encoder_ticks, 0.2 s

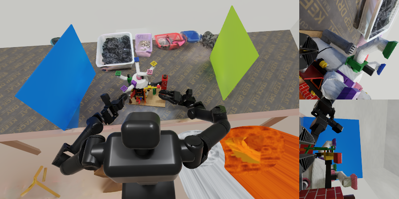R joints 116 -128 -70 -82 -95 -57 61, 441 -117 177, 12 94 32, 99 -13 -1, 17. L joints 7 48 -12 -136 79 20 29, 467 136 130, 85 -43 -32, -25 -84 49, 0. Camera -167 -34 1178, 49 0 -87, -3 -100 -1
3364,596,1255,1113,970,1395,2738,17,2125,2590,1914,506,2948,2279,2378,0

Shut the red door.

3364,596,1255,1113,970,1395,2738,18,2127,2583,1904,498,2939,2279,2387,0
